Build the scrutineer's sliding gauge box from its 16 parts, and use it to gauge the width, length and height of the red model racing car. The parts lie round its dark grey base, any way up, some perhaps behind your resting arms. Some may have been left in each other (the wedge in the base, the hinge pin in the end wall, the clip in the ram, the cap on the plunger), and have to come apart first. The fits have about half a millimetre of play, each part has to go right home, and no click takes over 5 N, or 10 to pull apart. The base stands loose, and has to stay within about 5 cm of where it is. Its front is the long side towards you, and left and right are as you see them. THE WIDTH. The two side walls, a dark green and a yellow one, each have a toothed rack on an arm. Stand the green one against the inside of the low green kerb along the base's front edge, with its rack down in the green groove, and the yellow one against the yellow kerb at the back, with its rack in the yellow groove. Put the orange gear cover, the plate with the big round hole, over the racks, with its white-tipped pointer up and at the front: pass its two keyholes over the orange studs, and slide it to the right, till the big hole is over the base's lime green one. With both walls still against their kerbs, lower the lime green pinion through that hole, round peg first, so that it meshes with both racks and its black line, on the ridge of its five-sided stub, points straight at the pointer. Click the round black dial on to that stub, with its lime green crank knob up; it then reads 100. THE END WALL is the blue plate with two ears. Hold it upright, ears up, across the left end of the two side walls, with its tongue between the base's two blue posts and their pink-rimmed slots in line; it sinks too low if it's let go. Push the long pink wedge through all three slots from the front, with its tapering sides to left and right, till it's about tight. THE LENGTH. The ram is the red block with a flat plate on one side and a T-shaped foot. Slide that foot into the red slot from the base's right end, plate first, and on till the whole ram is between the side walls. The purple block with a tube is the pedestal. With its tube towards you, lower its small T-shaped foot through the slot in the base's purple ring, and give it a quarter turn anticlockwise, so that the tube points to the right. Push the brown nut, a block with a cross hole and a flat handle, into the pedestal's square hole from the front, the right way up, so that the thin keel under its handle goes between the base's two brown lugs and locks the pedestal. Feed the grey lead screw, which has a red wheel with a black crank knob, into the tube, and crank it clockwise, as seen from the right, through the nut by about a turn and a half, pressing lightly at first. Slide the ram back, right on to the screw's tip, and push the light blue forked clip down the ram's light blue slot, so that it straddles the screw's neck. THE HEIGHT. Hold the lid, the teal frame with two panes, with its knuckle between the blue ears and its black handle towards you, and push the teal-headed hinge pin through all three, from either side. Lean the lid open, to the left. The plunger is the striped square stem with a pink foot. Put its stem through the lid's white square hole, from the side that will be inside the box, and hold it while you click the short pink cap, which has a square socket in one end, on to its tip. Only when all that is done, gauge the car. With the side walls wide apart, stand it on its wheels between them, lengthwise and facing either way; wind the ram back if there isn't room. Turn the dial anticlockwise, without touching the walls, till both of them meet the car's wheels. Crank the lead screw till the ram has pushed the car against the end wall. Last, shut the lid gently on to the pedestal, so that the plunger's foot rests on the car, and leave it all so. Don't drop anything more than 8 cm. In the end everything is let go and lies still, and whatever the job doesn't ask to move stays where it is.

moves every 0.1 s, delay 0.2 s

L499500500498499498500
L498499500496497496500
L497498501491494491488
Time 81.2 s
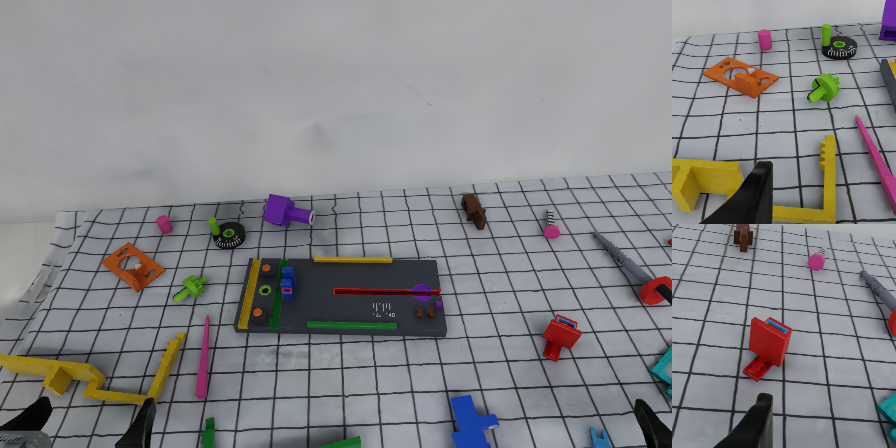C547 R587610289508540591599483499101 L435606288499534594600502500101

L496495503488492488488
L495493504486490484485
L495493505486488483490
L494494507486487483486
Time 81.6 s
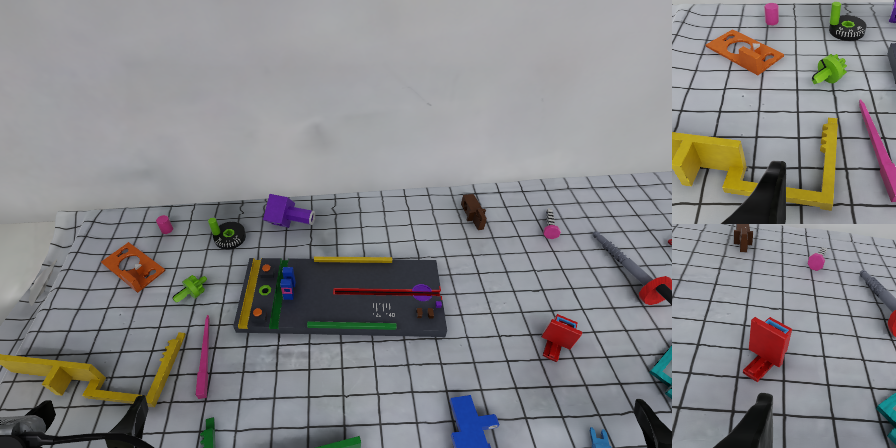C547 R587610289508540591599483499101 L434606288496546589600494507085

L494496508486486484490
L493496509486485484486
L493497510486484485490
L492498511486483486486
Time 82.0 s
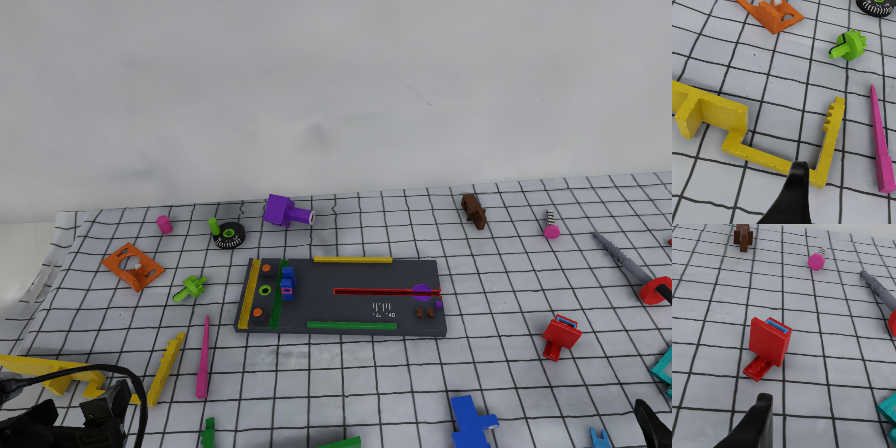C547 R587610289508540591599483499101 L431604291493563578594477527065

L491499512486483488491
L490500513486482489487
L490502513486482490490
L490503514487481491486
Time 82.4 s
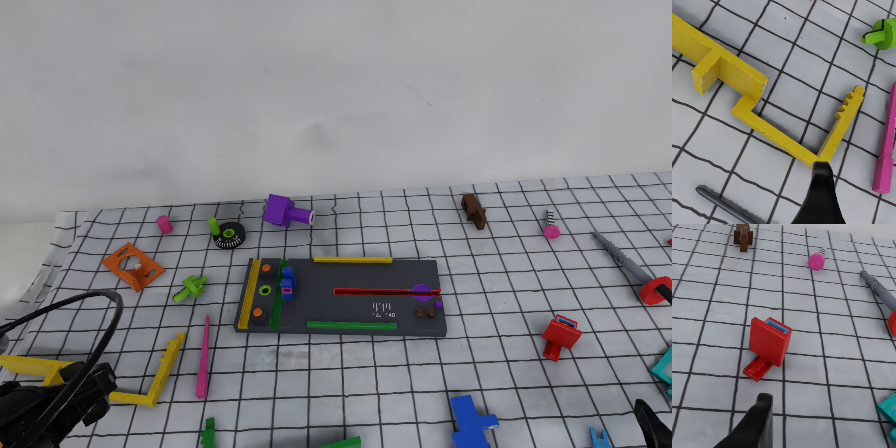C547 R587610289508540591599483499101 L428604295488576564582471549048

L490504514487481491490
L489505515487481492486
L489507515487481492490
L487509515488480494494
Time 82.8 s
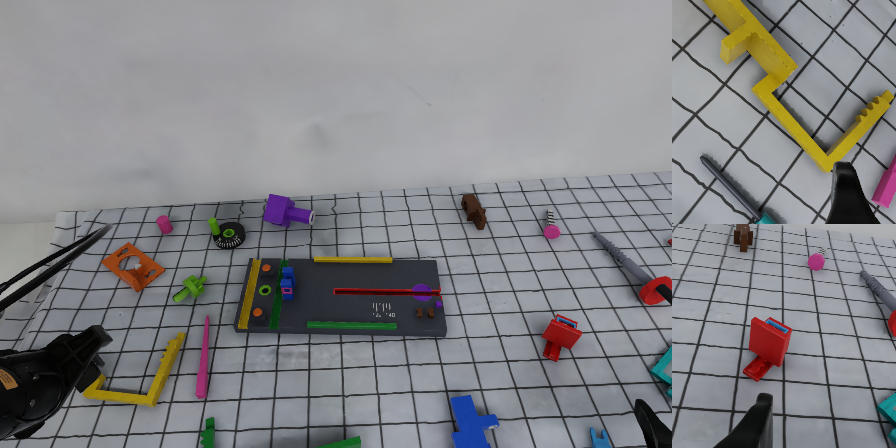C547 R587610289508540591599483499101 L425606299485586549567473569030

L486510515488478495500
L485511515488478496500
L485512514488478496500
L485514513488478497500
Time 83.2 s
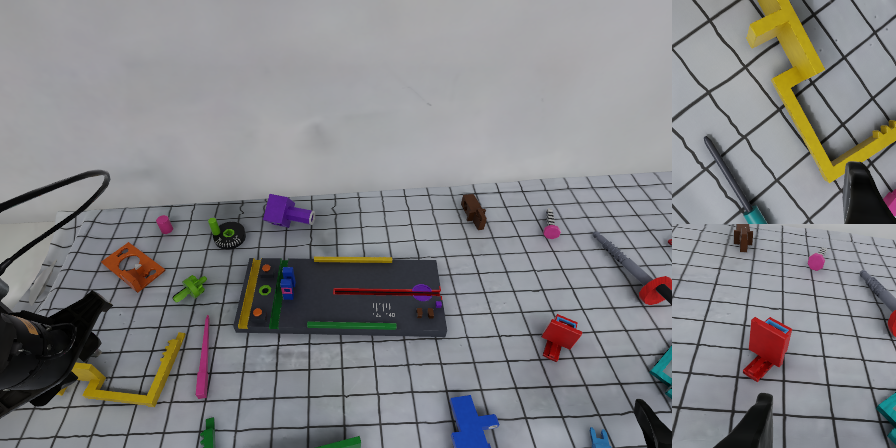C547 R587610289508540591599483499101 L421610305481593531548481586027

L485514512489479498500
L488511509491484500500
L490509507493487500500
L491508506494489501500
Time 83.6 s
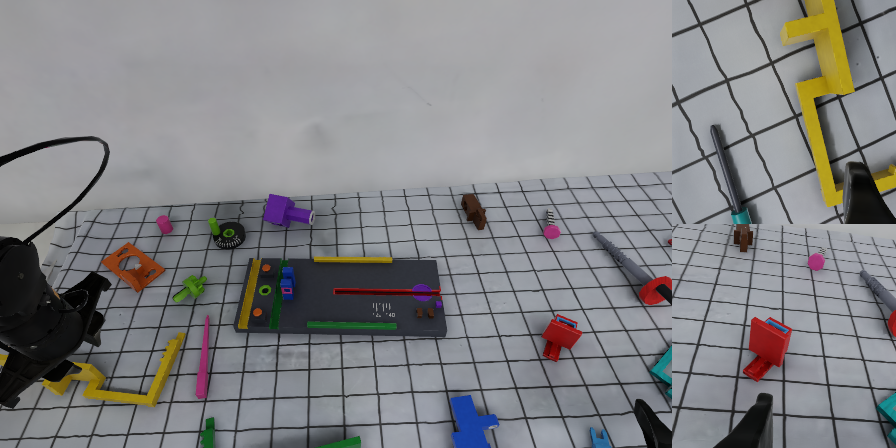C547 R587610289508540591599483499101 L417615309478596517529490595027

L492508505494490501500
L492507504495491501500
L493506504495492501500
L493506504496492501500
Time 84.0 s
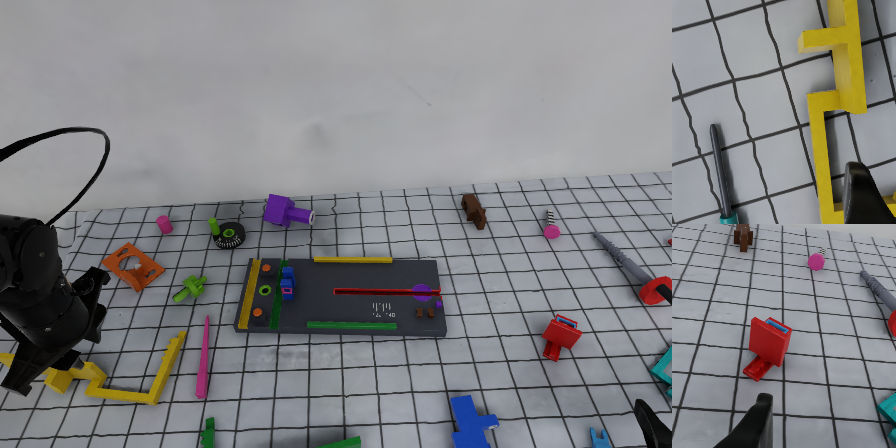C547 R587610289508540591599483499101 L415617311476597509519495598027

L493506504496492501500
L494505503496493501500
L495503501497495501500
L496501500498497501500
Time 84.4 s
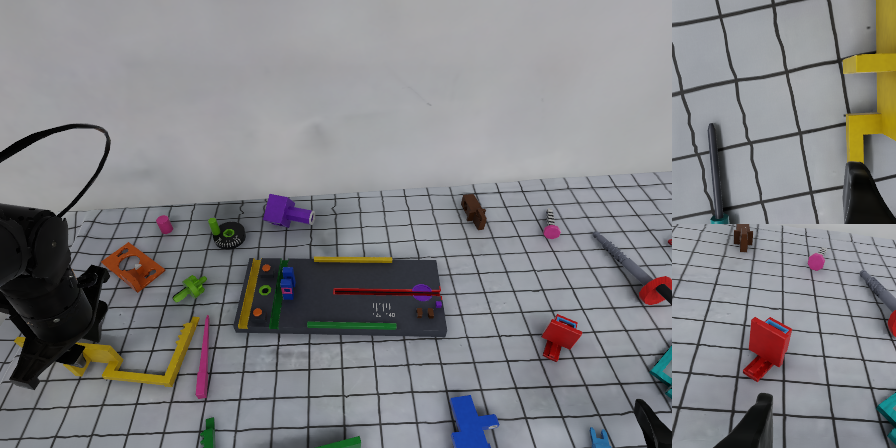C547 R587610289508540591599483499101 L414619312476597504512499599027

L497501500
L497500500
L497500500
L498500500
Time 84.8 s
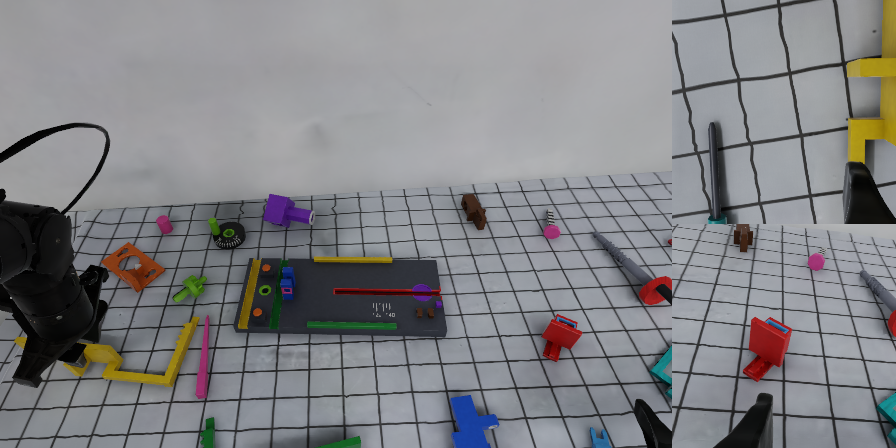C547 R587610289508540591599483499101 L413620312475597503511500599027

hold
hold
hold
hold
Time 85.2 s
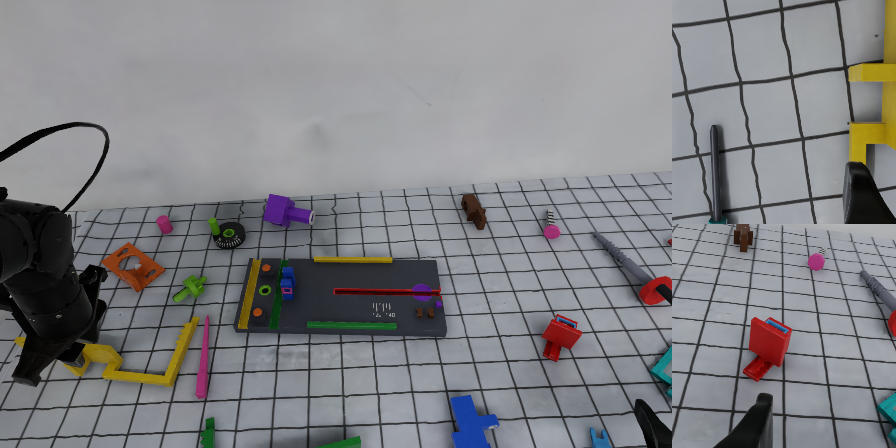C547 R587610289508540591599483499101 L413620312475597502510500599027

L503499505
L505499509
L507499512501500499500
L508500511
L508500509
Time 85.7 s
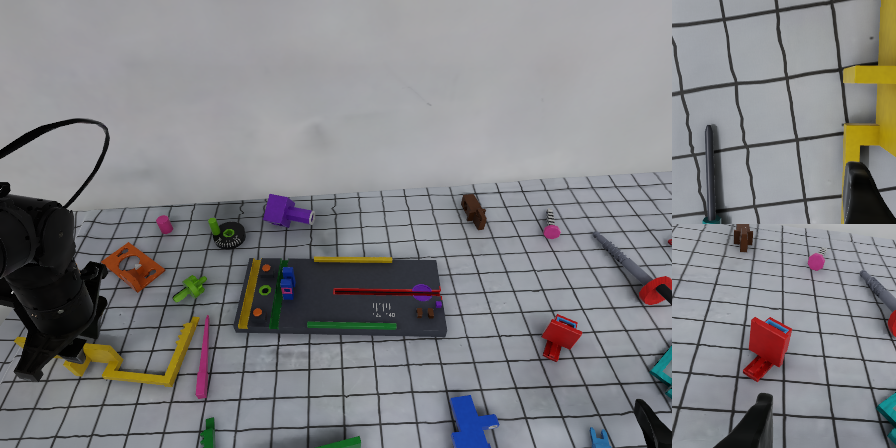C547 R587610289508540591599483499101 L413619314474597502509500600027

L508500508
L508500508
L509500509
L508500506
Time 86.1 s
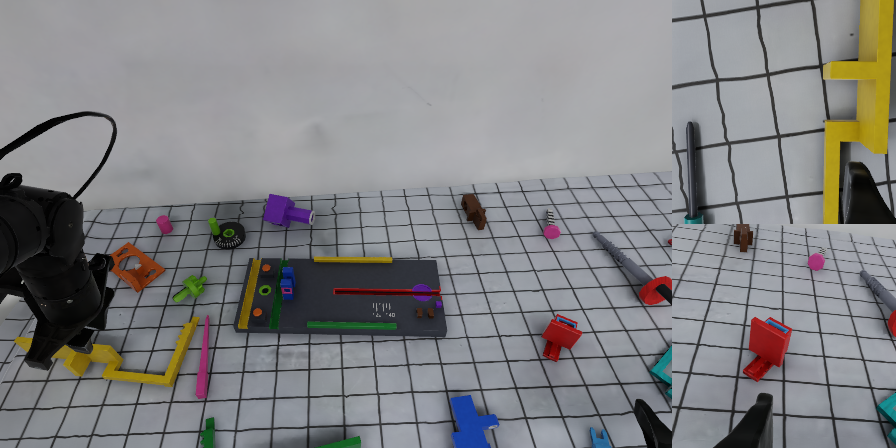C547 R587610289508540591599483499101 L414619317474597503509500600027

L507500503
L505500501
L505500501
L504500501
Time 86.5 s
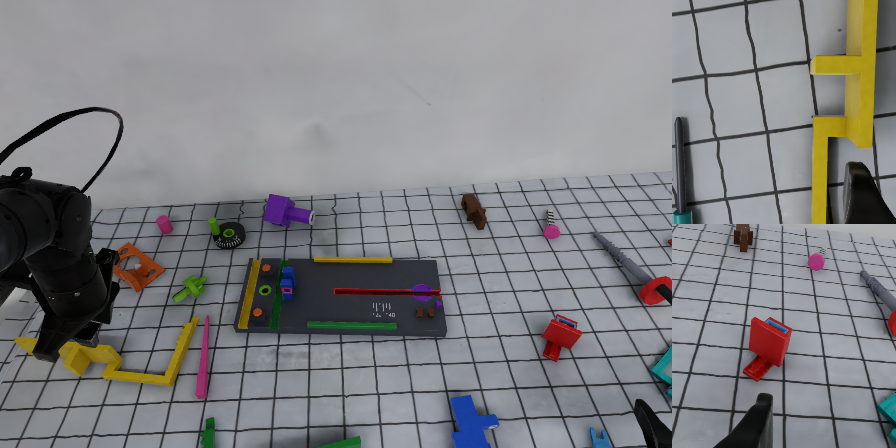C547 R587610289508540591599483499101 L415619318474597503509500600027

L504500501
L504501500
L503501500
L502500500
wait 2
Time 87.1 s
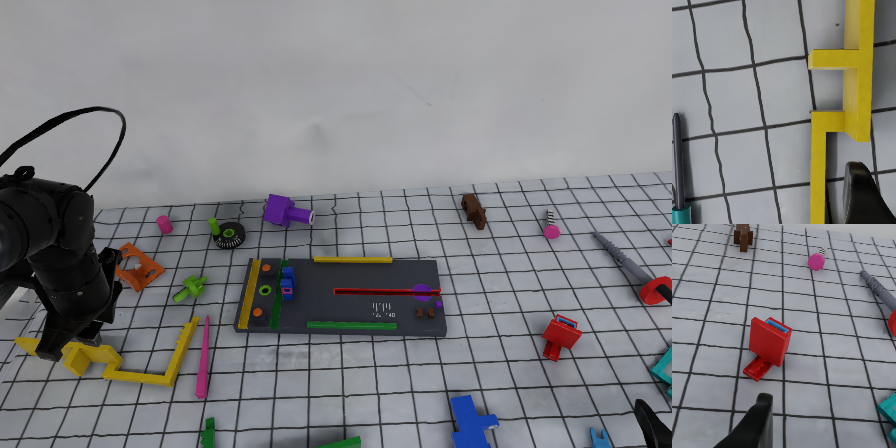C547 R587610289508540591599483499101 L416619318475597503510500600027

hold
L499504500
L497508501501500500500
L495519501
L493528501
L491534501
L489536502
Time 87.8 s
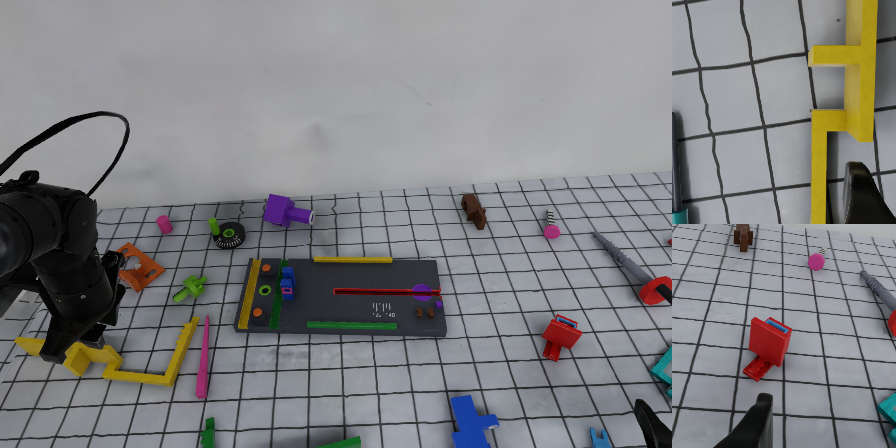C547 R587610289508540591599483499101 L416625319476597502510500599027

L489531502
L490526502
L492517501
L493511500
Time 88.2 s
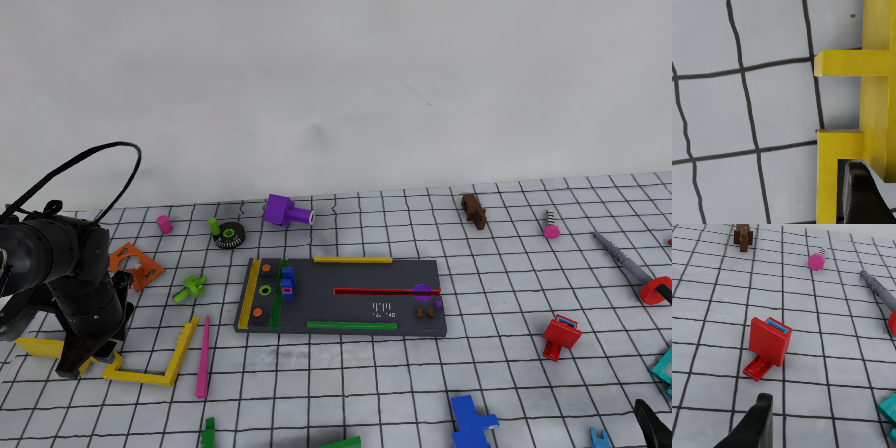C547 R587610289508540591599483499101 L414633319476597502510500600027

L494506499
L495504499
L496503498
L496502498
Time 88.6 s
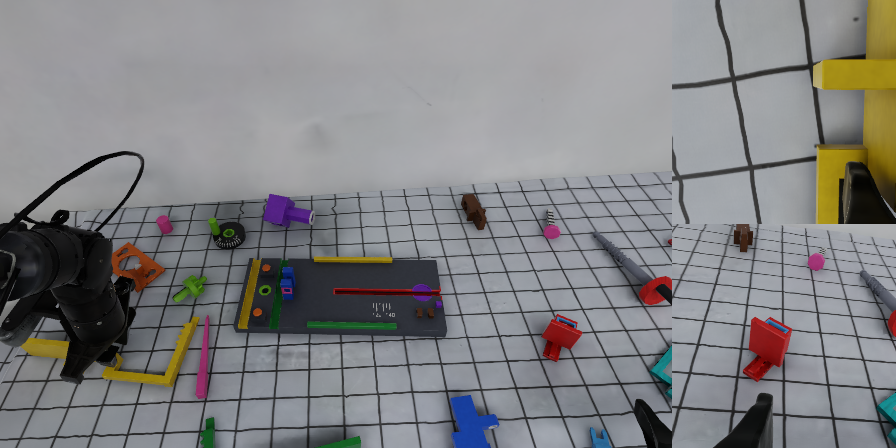C547 R587610289508540591599483499101 L413636319476597503510500600027

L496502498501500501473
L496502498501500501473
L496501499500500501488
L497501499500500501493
